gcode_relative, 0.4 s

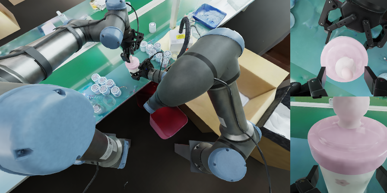R 526 144 62, 51 75 -43, 83 -56 0, 87. L 534 155 172, -1 0 -100, -97 23 1, 61. Camera 67 -17 751, 34 10 -93, 8 -99 -7

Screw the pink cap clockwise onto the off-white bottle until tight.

T1 G91 G1 X-10.2 Y-14.9 Z7.7 A0.0 B0.0 C0.0 S87.6
T2 G91 G1 X0.5 Y0.4 Z18.3 A0.0 B0.0 C0.0 S61.1
